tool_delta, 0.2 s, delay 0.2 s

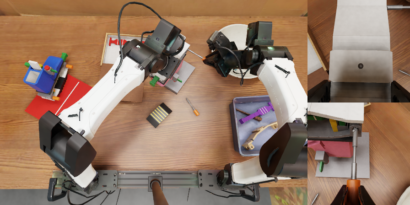R 200 623 357, -56 72 40, 57 -1 82, 13. L 52 602 337, 30 85 44, 82 1 -57, 56. Camera 816, 1 95 30, 100 -1 0

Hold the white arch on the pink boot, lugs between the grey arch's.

R511499510501501503487 L500500500500500500459
